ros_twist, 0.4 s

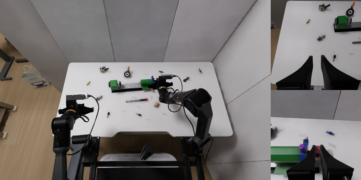R 423 -127 105, 87 8 -49, 9 -100 0, 8. L 168 316 258, 64 3 -77, 5 -100 0, 16. Camera -126 32 1012, 46 0 -89, 0 -100 0

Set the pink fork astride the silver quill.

right_twist: {linear: {x: 0.000, y: 0.001, z: -0.008}, angular: {x: 0.00, y: 0.00, z: 0.00}}
right_gripper: {position: 0.000}
left_twist: {linear: {x: 0.000, y: 0.000, z: 0.000}, angular: {x: 0.00, y: 0.00, z: 0.00}}
left_gripper: {position: 0.017}
